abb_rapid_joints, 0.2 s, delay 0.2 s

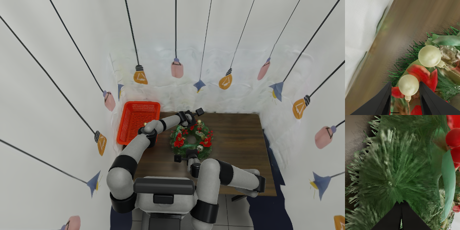R joints -17 60 -78 -129 -31 56 2, 328 -120 44, 67 11 -73, 73 4 68, 0. L joints -59 -15 -85 -37 55 28 -8, 539 -136 85, 37 -36 -85, -87 -46 -18, 33. Camera -106 -37 1244, 51 3 -86, 4 -100 -1
T_ROB_R: MoveAbsJ [-17.4,60.2,-77.8,-128.6,-30.7,56.2,1.9], vmax, fine, tool0;
T_ROB_R: g_MoveTo 0.0;
T_ROB_L: MoveAbsJ [-59.1,-14.5,-85.2,-37.0,55.0,28.4,-8.4], vmax, fine, tool0;
T_ROB_L: g_MoveTo 33.5;

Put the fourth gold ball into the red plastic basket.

T_ROB_R: MoveAbsJ [-16.6,60.4,-78.1,-128.0,-30.3,55.9,1.6], vmax, fine, tool0;
T_ROB_L: MoveAbsJ [-58.4,-15.8,-85.0,-35.6,54.4,28.0,-8.6], vmax, fine, tool0;
T_ROB_L: g_MoveTo 7.5;
